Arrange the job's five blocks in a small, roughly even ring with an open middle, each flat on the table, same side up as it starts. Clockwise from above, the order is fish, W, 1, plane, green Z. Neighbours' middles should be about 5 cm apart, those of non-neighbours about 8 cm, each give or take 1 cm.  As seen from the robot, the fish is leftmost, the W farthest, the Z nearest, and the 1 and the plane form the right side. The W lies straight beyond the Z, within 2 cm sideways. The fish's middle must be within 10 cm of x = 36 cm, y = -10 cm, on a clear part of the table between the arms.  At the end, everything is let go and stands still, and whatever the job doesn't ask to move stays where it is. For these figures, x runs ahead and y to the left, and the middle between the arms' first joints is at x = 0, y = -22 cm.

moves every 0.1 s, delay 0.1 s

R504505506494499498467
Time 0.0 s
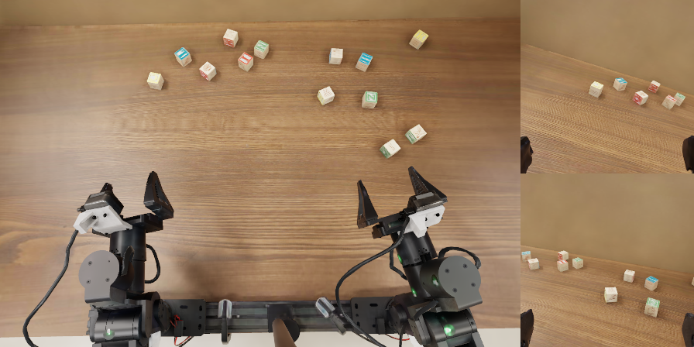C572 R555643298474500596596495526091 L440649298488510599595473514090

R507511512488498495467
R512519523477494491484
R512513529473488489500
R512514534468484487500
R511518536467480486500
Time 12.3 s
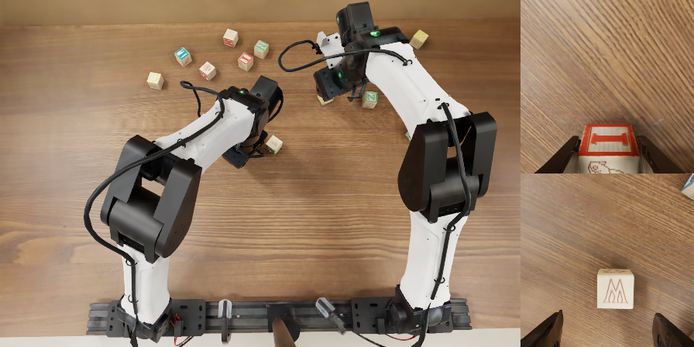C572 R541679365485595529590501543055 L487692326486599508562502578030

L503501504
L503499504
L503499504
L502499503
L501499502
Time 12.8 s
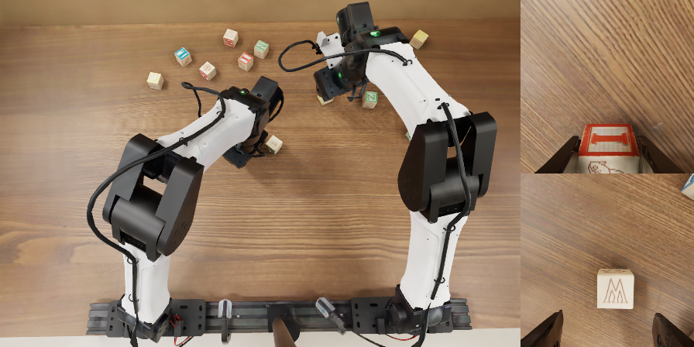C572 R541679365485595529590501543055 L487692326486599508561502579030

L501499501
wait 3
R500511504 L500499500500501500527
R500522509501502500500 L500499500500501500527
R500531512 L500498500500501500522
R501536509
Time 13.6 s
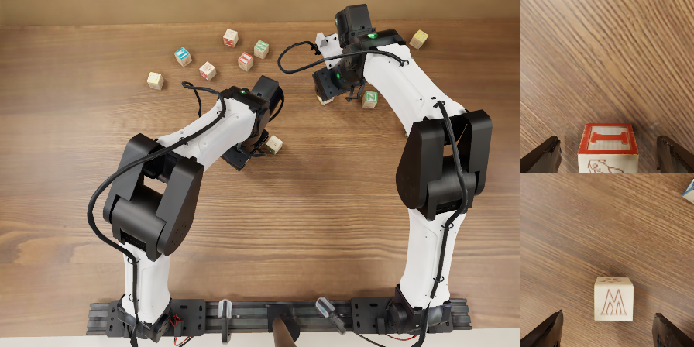C572 R541683367485594530591501542055 L487692327486599509561502579055

R501532504 L501488502502500499500
R502527500 L501478503504500498500
R503517497 L500460504507501497500
R503512495 L499444505511501495500
R503511494497500499500 L478438499510505497500
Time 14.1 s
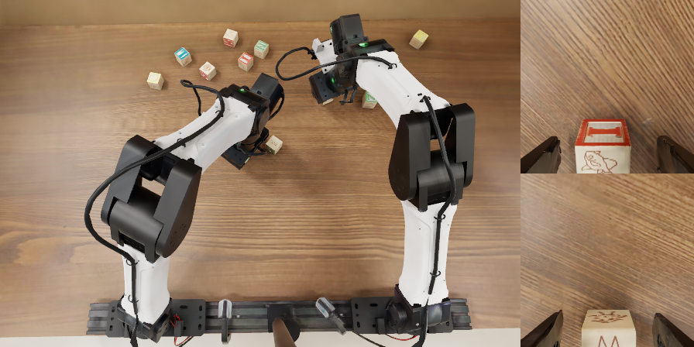C572 R540690370485594531591501542055 L488689328487599511561499579055

R503511494497500499500 L455443490506510502500
R503510494 L429461476500514507500
R503508495 L411478468497517510500
R503507495 L411486465495520510500
R503506495 L416487464495522509500
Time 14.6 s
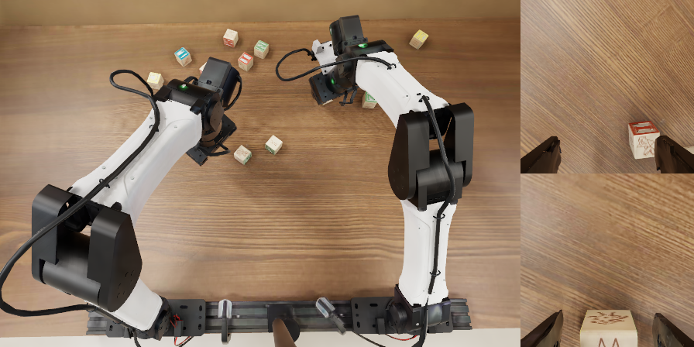C572 R540692370485594531591501542055 L467670324488597520568494573055

R502505497 L436490470496520507500
R501503498 L453493474497518505500
L475498481497514503500
L488501486498510501500
L497502489498507500500
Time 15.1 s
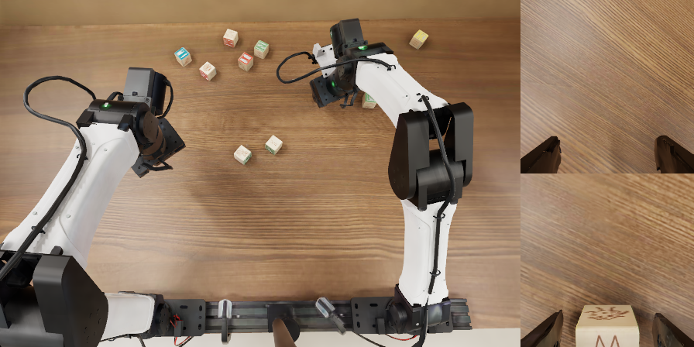C572 R541693368486595529591501541055 L446666316484597520579501561055

L498502490498504499500
L498501490
L498501491
L499501492
L500500495
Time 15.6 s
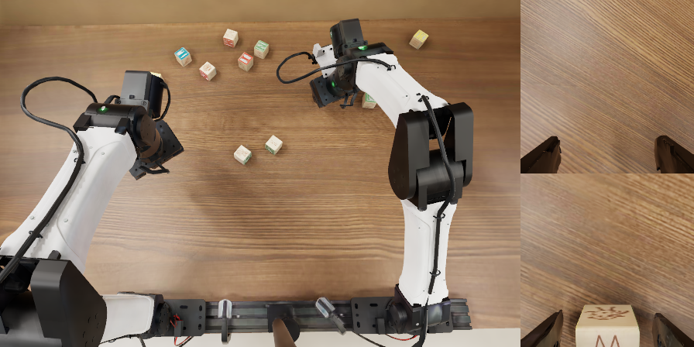C572 R541693368486595529591501541055 L445666315485597519581501558055

L500501496
L499501498
hold
hold
hold
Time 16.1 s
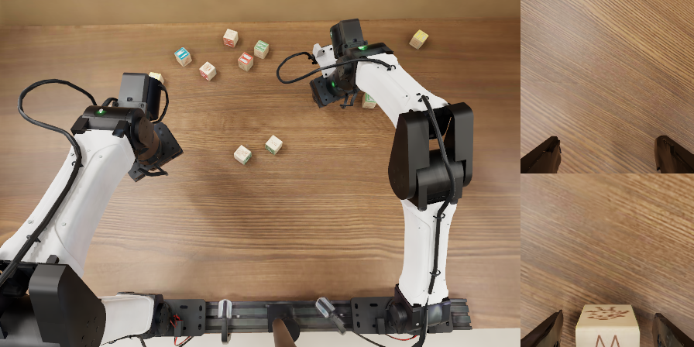C572 R541693368486595529591501541055 L445667314486597519582501558055

hold
R500499501500500500460
R500498501500500500460
R500498501500500500466
R499498501500500500471
R499485502503500500471
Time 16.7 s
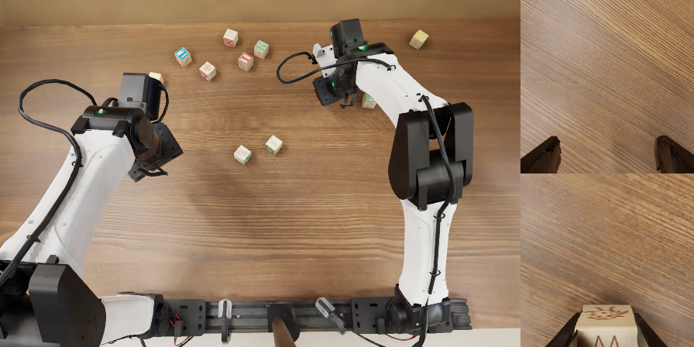C572 R541693368486595529591501541030 L445667314486597519582501558055

R499472504505500501471
R493455502507498501490
R488438501510496502490
R465435488509489502490
R445441473506483502490
R425461456502477501490
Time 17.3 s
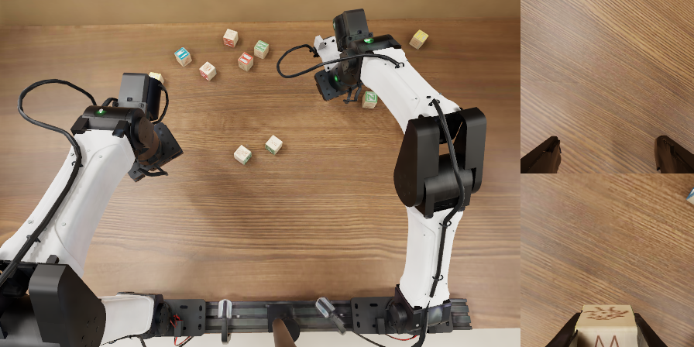C572 R538683367485594532589499545030 L445667314486597519582501558055

R417478447499475500490
R423486446499476501490
R429486449500477502490
R439485457503481504490
R445486463505483505490
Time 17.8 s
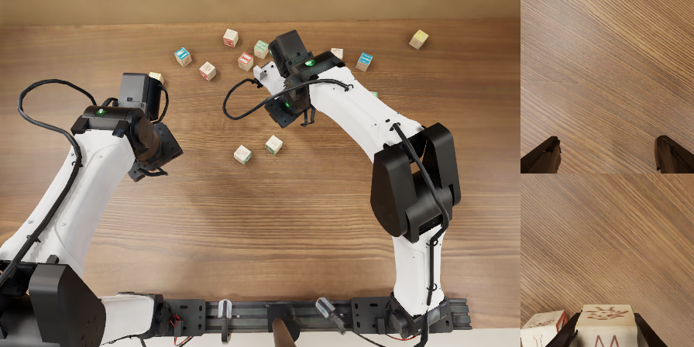C572 R509681347479595522571499570030 L445667314486597519582501558055

R459490472505489506490
R469494479504494506490
R481502487502497504490
R487508492500499503490
R490514495498500502490
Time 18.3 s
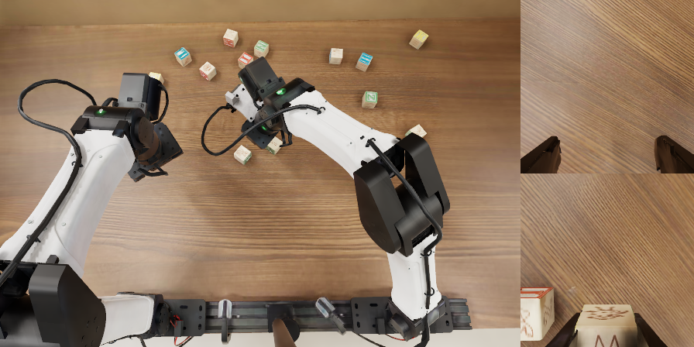C572 R497685339475594523562497579030 L445667314486597519582501558055

R492524494496500501490
R493528492495500500490
R493526492495500500490
R493515492497500501490
R492506493
